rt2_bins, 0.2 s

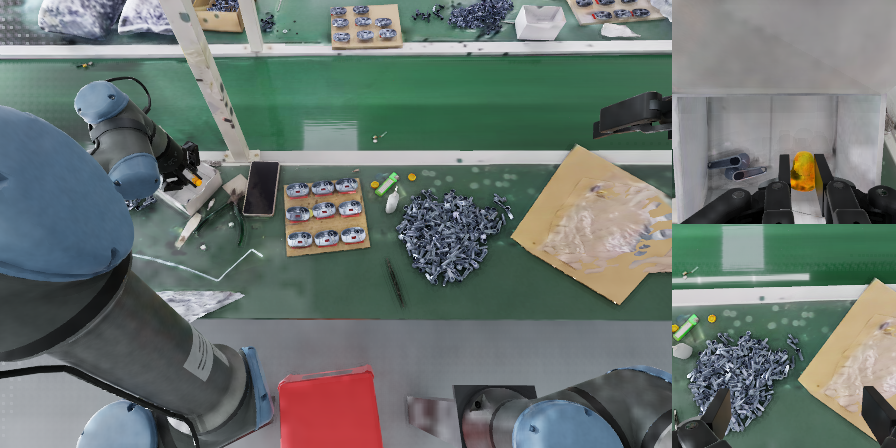R 373 -376 415, 46 -3 -89, -3 -100 2, 88. L 543 369 52, 16 -9 -98, 85 -49 18, 18. Camera 72 2 759, 44 1 -90, 0 -100 -1

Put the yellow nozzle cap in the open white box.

0 128 128 128 128 128 128 0 128 128 117 128 128 128 245
